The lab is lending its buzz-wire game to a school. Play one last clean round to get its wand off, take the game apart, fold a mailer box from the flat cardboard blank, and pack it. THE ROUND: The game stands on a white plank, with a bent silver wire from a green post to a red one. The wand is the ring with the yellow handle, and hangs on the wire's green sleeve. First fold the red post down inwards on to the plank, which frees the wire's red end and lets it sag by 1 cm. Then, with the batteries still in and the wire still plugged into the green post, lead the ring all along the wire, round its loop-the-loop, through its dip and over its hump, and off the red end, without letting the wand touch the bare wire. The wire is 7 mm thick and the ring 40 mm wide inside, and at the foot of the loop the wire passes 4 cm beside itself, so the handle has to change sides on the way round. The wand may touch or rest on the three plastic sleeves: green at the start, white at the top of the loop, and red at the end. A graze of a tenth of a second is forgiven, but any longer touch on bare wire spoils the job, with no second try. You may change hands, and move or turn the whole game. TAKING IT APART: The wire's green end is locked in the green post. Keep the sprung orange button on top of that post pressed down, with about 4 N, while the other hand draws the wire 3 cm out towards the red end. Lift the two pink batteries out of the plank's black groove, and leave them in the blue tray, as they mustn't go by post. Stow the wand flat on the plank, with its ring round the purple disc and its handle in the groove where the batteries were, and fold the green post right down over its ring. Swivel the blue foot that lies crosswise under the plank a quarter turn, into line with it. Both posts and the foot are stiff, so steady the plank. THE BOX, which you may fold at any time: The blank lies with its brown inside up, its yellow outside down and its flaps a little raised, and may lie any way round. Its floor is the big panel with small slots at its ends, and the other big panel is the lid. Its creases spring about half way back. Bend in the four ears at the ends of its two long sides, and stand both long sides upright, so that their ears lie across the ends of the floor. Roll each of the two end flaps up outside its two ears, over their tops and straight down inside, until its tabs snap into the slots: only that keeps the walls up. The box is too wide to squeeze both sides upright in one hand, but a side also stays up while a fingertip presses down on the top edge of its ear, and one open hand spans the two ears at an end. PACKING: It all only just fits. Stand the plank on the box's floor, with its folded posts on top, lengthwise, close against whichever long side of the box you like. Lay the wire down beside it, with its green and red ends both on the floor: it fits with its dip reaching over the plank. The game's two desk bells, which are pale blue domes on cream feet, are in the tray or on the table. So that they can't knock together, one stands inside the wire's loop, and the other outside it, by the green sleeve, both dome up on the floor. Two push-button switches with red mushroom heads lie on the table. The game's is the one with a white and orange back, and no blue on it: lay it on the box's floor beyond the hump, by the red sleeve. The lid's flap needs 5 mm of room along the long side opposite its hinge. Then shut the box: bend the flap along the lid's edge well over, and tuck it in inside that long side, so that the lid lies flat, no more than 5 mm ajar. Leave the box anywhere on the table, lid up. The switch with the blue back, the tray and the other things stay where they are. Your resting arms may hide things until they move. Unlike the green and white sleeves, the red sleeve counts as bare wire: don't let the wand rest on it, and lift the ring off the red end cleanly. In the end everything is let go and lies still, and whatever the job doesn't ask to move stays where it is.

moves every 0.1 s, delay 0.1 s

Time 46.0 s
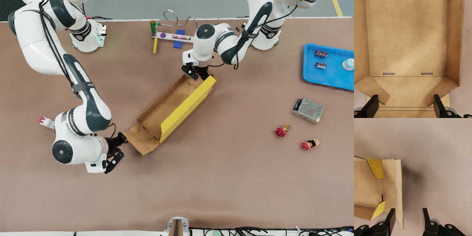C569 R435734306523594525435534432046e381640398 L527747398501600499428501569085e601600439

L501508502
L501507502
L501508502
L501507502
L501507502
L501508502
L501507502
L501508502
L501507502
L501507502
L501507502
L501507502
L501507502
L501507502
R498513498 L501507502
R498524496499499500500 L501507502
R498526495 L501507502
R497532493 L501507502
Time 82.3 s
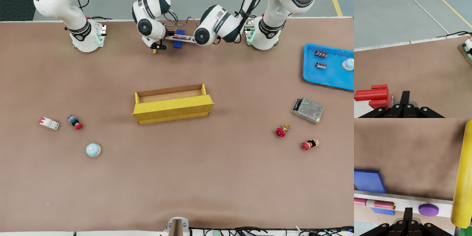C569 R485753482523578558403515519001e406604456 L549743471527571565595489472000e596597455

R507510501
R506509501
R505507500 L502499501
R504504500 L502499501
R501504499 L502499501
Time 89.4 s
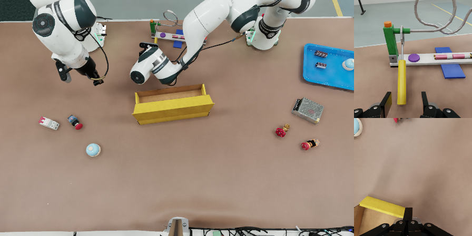C569 R411705370508600504457500590001e366591472 L467748450515553583598502482050e557657430

R470491474498510508500 L493488498501497499500
R481495491500506506500 L495491499501497499500
R486497499500504506500 L498495499
R486496501500504506500
R486495501500503506500
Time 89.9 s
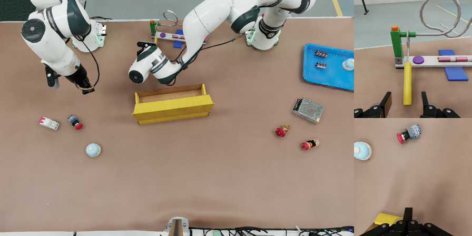C569 R404703361504600501465501594001e367591467 L465745449513553584599501484050e557657430

R488495502500503504500 L502501501
R492496502500502503500 L502502502
R494497502 L502502503
R496497503 L501501502
R498497503
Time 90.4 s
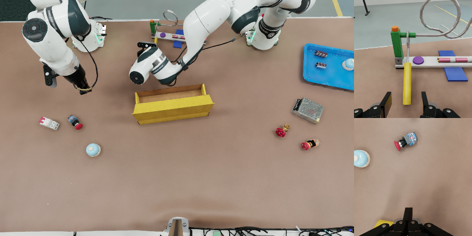C569 R402703360499600501468499595001e367591467 L465745449513552585599501485050e557657429

R499498502
R499498502
hold
R500501502
R500502502
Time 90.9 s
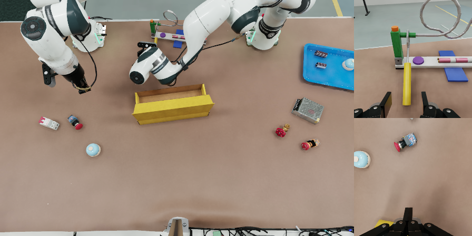C569 R401702361500600501468499595001e366591468 L465745449512552584599501485050e557657429

R500502502
R500502502
hold
hold
hold
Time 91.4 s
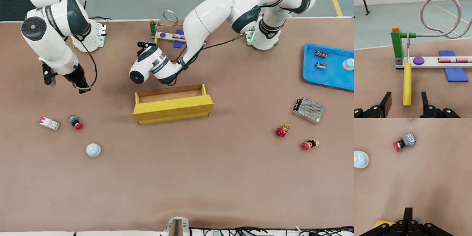C569 R401702361499600501468499595001e366591468 L465745449512552584599501485050e557657430

hold
R501500498
R501500498
R501500498
R501501499 L500506510
R501501499 L500511521
L500510521
L500511526500502500500
L501510524
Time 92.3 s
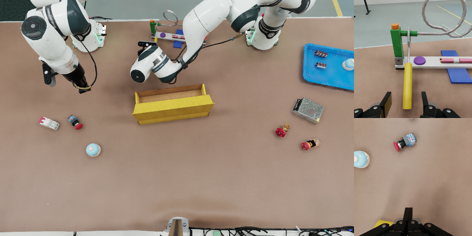C569 R401702361500600500468499595001e366591468 L465748454512552584599500485050e557656431

L501509522
L501509520
L502507517
L502505514
L501503511
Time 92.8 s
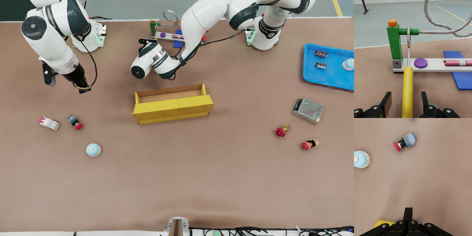C569 R401702361500600500468499595001e366591468 L466752460513552584599500484050e556655433

L501503509500501500500
L502503508
L502505508500502500500
L502506508
L501504507
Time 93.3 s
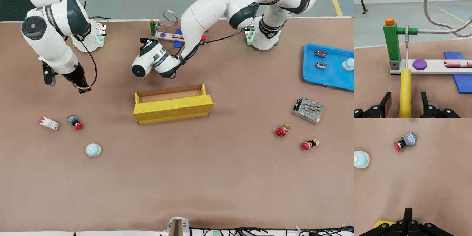C569 R401702361500600500468499595001e366591468 L467754463515552584599499484050e556655433

L500503505
L499502503
L499502502
L499501502
L499501502
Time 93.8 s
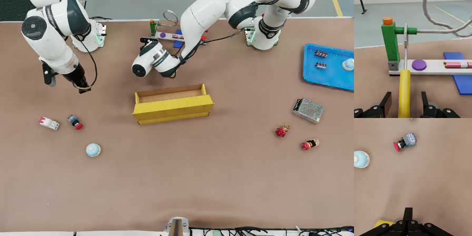C569 R401702361500600500468499595001e366591468 L467754464515552584599499483050e555655434

L499501501
hold
hold
hold
hold
L500501499500500499460
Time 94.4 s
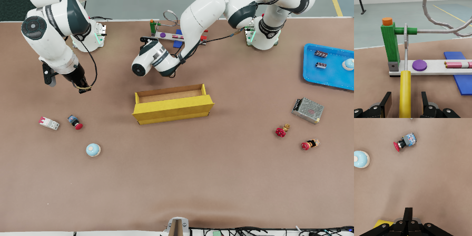C569 R401702361500600500468499595001e366591468 L467754465515552584598500483050e555655434

L500501499500500499460
L500501499500500499460
L500501499500500499466
L500501499500500499481
L500501499500500499484
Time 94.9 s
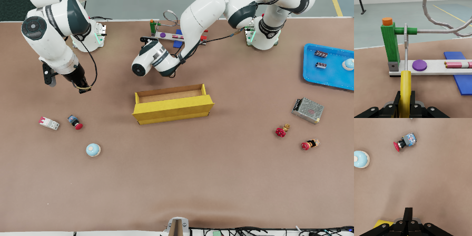C569 R401702361500600501468499595001e366591468 L467754465515552584598500483017e555655434

L500501499500500499484
L500501499500500499484
hold
hold
hold
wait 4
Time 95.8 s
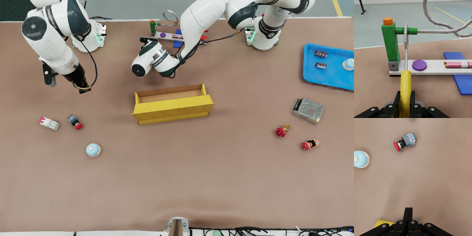C569 R401702361499600501468499595001e366591468 L467754464515552584598499483017e555655434

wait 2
L499497499498499502490
L499493497496498503490
L499489496494498504490
L501486496493498504490
L505484497493498503490
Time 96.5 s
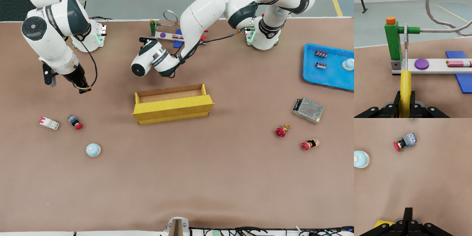C569 R401702361500600501468499595001e366591468 L465753463513554583599500484017e556654434

L509482498494499502490
L510485499496499502490
L510489500497499501490
L509493500
L509495501
